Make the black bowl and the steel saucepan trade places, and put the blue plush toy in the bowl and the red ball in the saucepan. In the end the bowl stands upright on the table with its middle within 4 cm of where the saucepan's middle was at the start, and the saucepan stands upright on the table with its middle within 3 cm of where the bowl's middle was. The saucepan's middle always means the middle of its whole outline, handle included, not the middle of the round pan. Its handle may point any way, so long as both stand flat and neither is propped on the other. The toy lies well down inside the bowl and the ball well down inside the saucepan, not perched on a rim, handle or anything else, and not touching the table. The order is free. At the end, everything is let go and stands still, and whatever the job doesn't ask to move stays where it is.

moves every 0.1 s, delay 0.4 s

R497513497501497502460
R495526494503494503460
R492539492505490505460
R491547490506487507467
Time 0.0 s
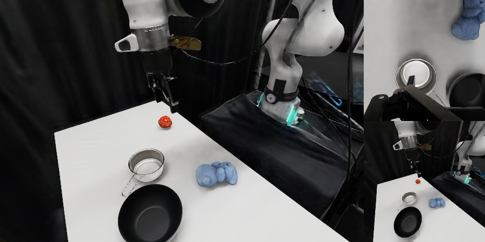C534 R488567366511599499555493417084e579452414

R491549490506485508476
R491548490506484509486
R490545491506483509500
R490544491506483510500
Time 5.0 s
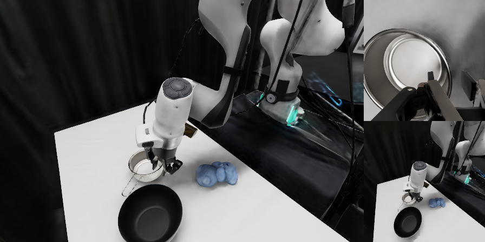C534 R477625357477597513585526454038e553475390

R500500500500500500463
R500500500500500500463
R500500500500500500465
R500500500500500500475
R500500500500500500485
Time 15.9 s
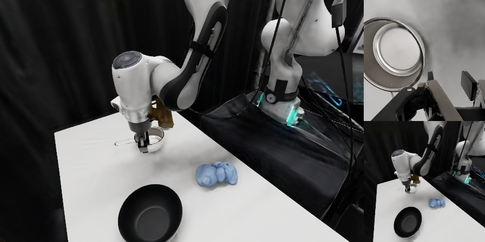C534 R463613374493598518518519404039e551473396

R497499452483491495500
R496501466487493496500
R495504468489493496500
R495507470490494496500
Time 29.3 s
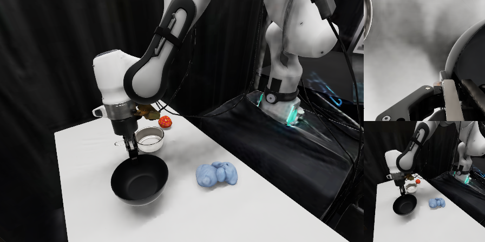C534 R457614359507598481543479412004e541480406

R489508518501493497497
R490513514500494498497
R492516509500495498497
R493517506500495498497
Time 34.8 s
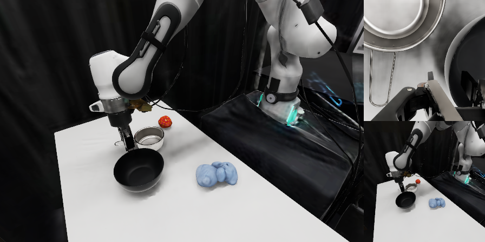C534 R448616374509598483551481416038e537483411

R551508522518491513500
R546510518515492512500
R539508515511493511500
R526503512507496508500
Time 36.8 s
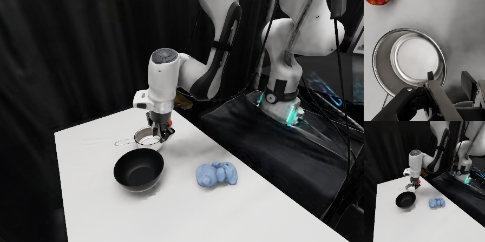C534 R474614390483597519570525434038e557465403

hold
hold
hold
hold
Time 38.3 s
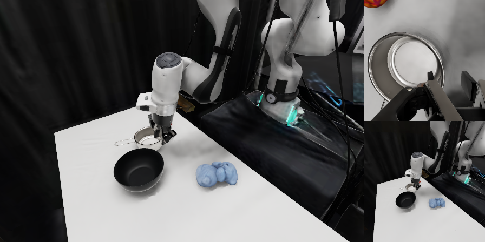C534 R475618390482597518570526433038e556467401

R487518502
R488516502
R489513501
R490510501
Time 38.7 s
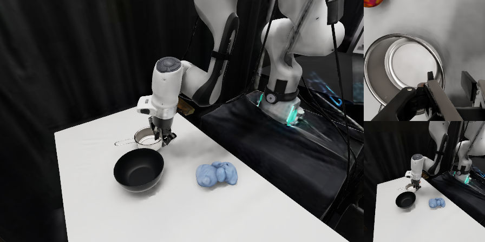C534 R475621391482597518570526433038e554469400

R490508500
R490507500
R490507500
R492507501
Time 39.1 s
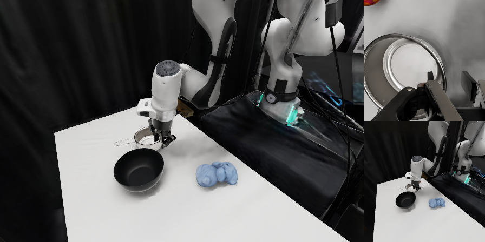C534 R474623391482597518570526433038e552471399

R495507501
R497505500
R499502498
R501499497
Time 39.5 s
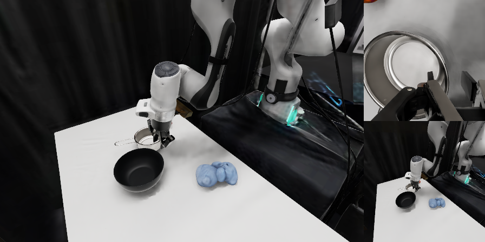C534 R473624391481596518570526433038e552471399

R501498498
R502498499
R502498500
R502498501
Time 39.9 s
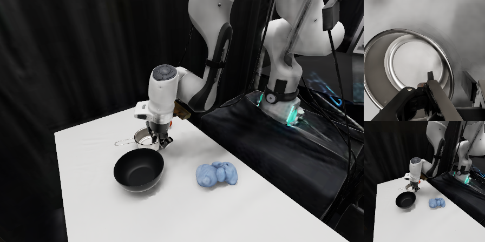C534 R471626392481596519570527433038e550473398

R502498501
R502498501
R502498500
R502498500
R502498500
R502498500
R502498500
R502498500
R503499501
R503499501
R502500501
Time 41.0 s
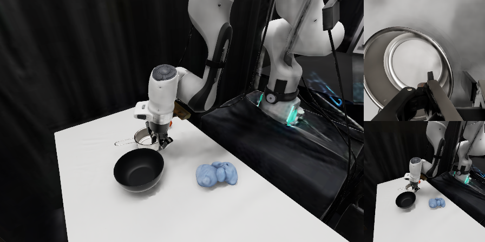C534 R471626391481596519569527433038e550473398

hold
hold
R500500500500500500462
R500500500500500500462
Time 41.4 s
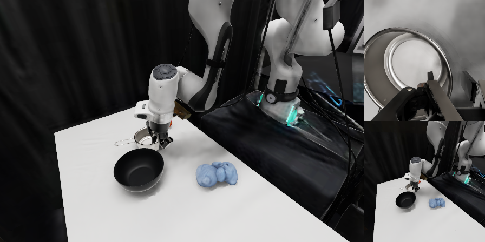C534 R472625391481596519569526433038e550473399

R500500500500500500465
R500500500500500500475
R500500500500500500484
R500500500500500500494
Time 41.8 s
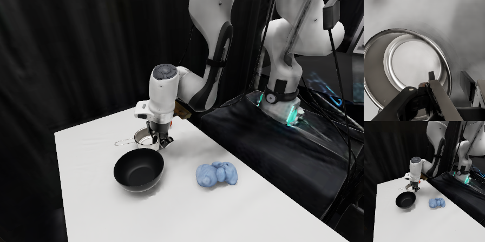C534 R472625391481596519569526433031e550473399

R500500500500500500494
R500500500500500500494
hold
hold
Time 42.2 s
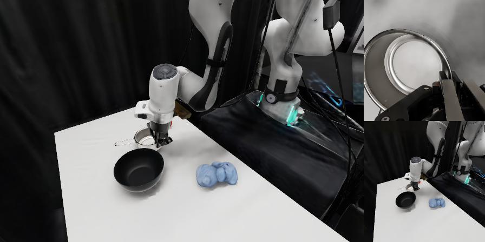C534 R472625391481596519569526433007e551472399

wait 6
R500485500
R500470500
R500471500
R502477502
R503486503
R504494503
R503498503
R502499503
R501498502
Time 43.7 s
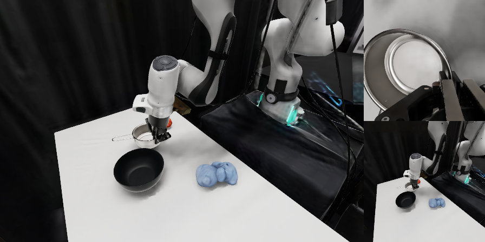C534 R471619390480596517568527432006e553469401

R499498501
R499498500
R498499499
hold
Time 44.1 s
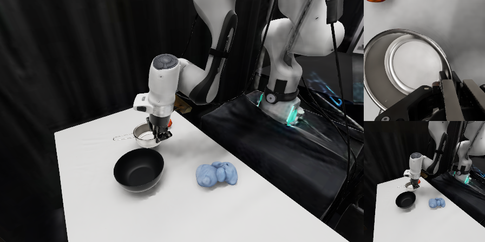C534 R472618391481596518569526433006e554468401

hold
hold
hold
hold
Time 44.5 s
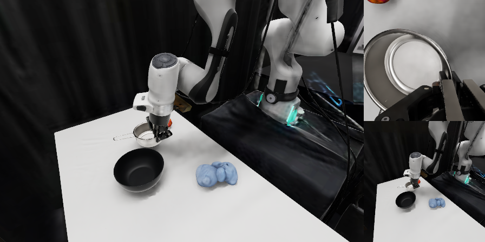C534 R472618391481596519570526433006e554468402

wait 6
R500487500
R500472500
R501459495500499500494
R504449490499498500494
R509448481
R513452475499497500494
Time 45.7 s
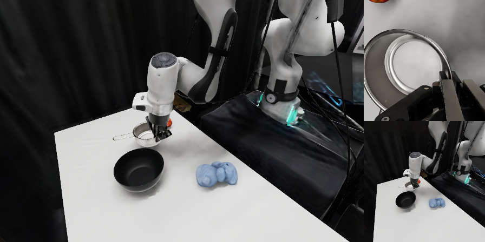C534 R472617391481596519569526433006e555467402

R517462468
R520471463499497500494
R521481458
R521487456500498500494
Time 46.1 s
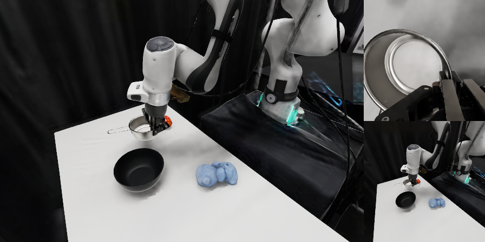C534 R470605388481596519570527434006e561462405

R520491455
R517493455500500501494
R514494454500500501494
R513494455
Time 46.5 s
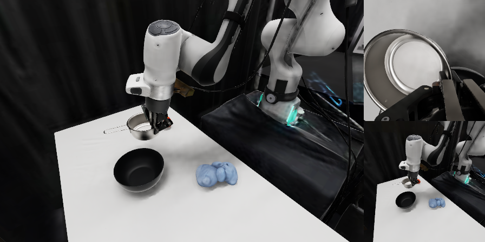C534 R475596376481597517573526437006e567459406

R512496454500500501494
R511497453
R510499453500500501494
R510501452
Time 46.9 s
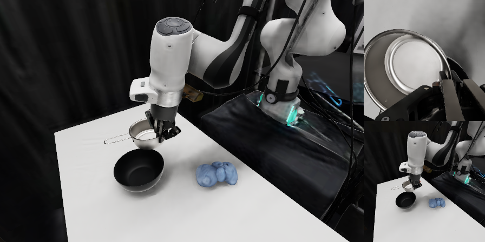C534 R481594363481597517576525440006e569458403

R509502452500501501494
R509502452500501501494
R509502451500501501494
R509503451500501501494
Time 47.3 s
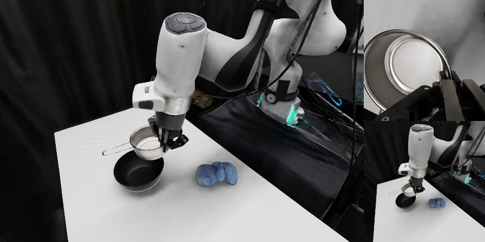C534 R485592349480597516578525442006e571459400

R508506451501501502494
R508509451501500502494
R508516453
R507522455501501501494
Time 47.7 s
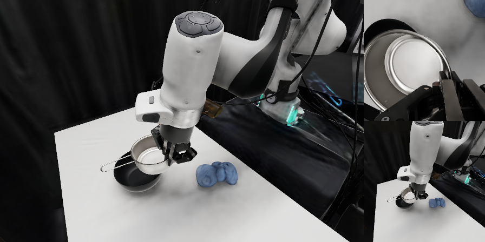C534 R490591335480597515579525444006e570461395

R504532462501501501494
R502540467
R499547477500501502494
R497552483
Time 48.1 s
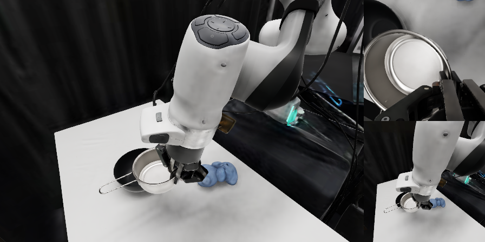C534 R494593321480597514581525446006e570464389

R494551488499500503494
R492546491499500504494
R491539492499500505494
R491526493498500505494
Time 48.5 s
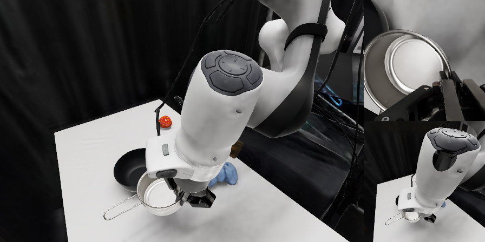C534 R498602314481597515582524447006e566471382

R491521493498500505494
R492518494498501505494
R493517495498501505494
R493517495499501505494
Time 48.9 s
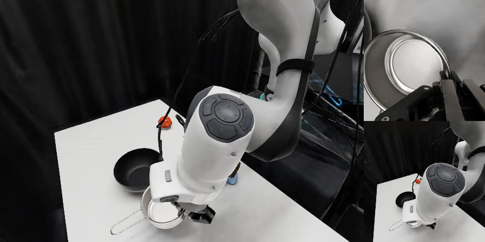C534 R498615313482597516582523448006e563477377

R494516495499501505494
R494516494499501505494
R494515494498500505494
R493515495498500505494
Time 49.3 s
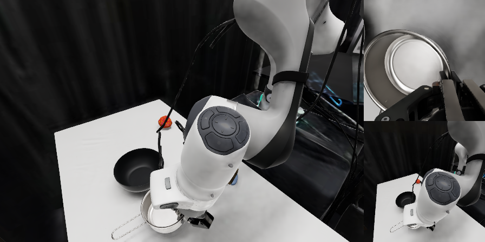C534 R498619312482597515582523448006e561480376

R493512496498500505494
R493509496498501505494
R494507495498501505494
R494505495499501504494
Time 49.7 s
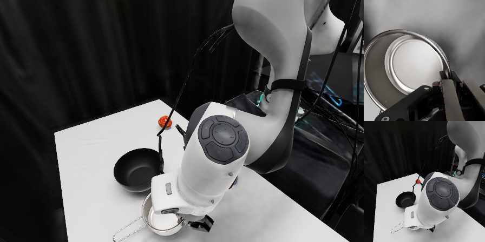C534 R498623312482597516582524448006e561482374

R495505495499501504494
R495505496499501504494
R496505497499500504494
R498504498
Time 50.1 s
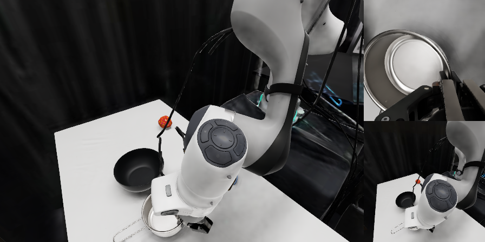C534 R497624312482597515582524448006e560483374

R499502499
hold
hold
R500500501500500500540
